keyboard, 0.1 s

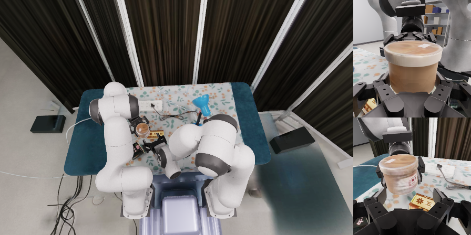R -170 1100 494, -49 33 81, 87 8 49, 85. L -221 1117 538, 59 17 -79, -80 -1 -60, 75. Camera 1229, 0 86 50, 100 0 0

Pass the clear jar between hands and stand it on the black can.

R> d9 f1 w2 k3 e3 j1 L> a6 f2 s9 q4 x20
